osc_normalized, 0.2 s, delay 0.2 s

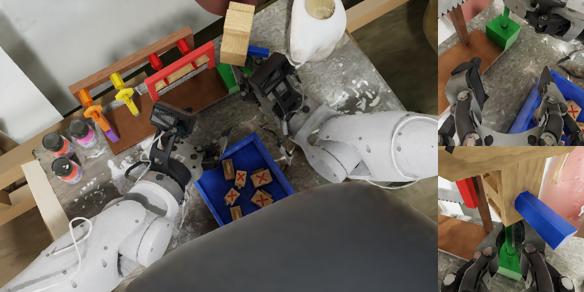R 500 -157 100, 91 41 -7, 41 -91 0, 11. L 411 -69 82, 56 -73 -40, -72 -67 21, 68. Camera 181 7 1022, 19 -8 -98, -38 -92 0

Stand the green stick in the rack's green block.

[0.002, 0.003, 0.002, 0.002, -0.006, 0.000, 1.00, 0.000, 0.000, 0.000, 0.000, 0.000, 0.000, -0.13]
